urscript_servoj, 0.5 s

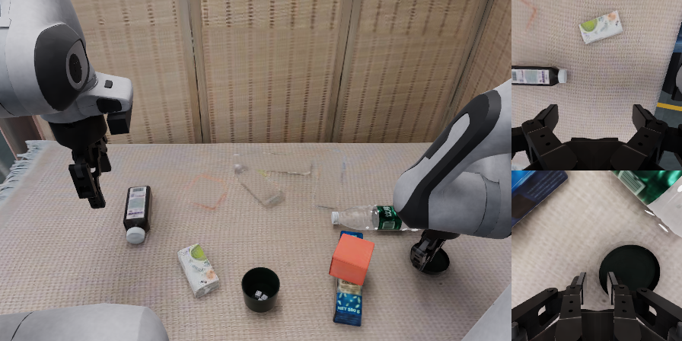R joints 36 -2 -53 -168 -3 167 -97, 317 -337 49, 0 2 -100, 62 -79 -2, 26. L joints 5 -39 2 -157 1 117 43, 327 290 281, 0 0 -100, -99 -14 0, 85. Camera -156 42 725, 75 -3 -66, -4 -100 0
servoj([0.6258, -0.0359, -0.9265, -2.9392, -0.0567, 2.9091, -1.6934]) # right
rq_move(178) # right
servoj([0.0821, -0.6845, 0.0307, -2.7358, 0.0210, 2.0476, 0.7433]) # left
rq_move(1) # left

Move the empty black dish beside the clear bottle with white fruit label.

servoj([0.6445, -0.0028, -0.9249, -2.9269, 0.0007, 2.9215, -1.7297]) # right
